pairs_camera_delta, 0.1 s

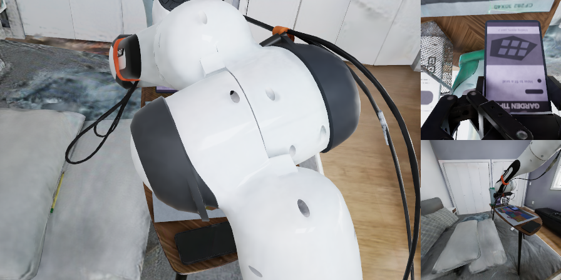R -106 -205 1002, -14 14 98, -99 2 -14, 75. Camera 702, 10 -71 -70

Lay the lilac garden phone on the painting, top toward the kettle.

position x=+6 y=+10 z=-10 rotation rx=-1.1 ry=+0.1 rz=+1.1 grip=-13
